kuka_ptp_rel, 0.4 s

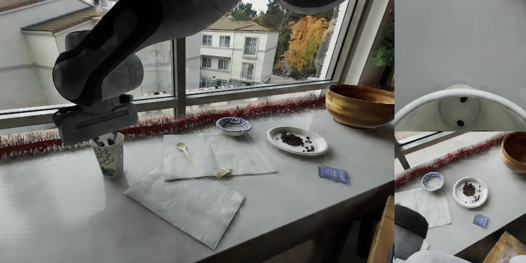R joints 19 54 0 -73 0 127 62, 704 249 101, -1 0 -100, 4 -100 0, 16. Camera 169 423 405, 62 -63 -46, -70 -71 2

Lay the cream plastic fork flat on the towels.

PTP_REL {A1 0.01, A2 -4.63, A3 0.00, A4 -0.45, A5 -0.02, A6 -4.07, A7 -0.02}
GRIP(46.0)
